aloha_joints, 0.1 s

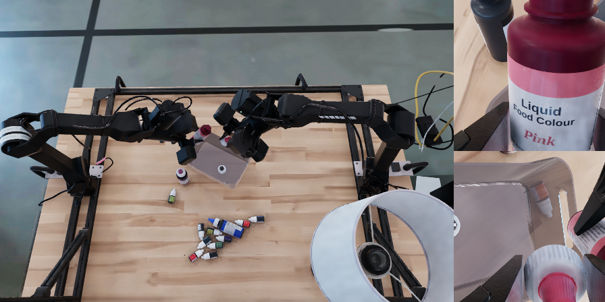R joints -13 101 83 -34 -8 -70, 86 -1 182, 0 65 -76, 50 66 56, 27. L joints 20 85 48 -7 0 6, 132 87 124, 24 -67 -70, -96 -26 -8, 35. Camera -320 -24 1027, 40 2 -91, 0 -100 -2
[0.341, 1.475, 0.831, -0.122, 0.002, 0.103, 0.44, -0.227, 1.756, 1.456, -0.589, -0.143, -1.224, 0.34]

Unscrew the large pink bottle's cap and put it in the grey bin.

[0.378, 1.420, 0.750, -0.012, -0.103, 0.048, 0.00, -0.227, 1.756, 1.456, -0.589, -0.143, -1.224, 0.00]
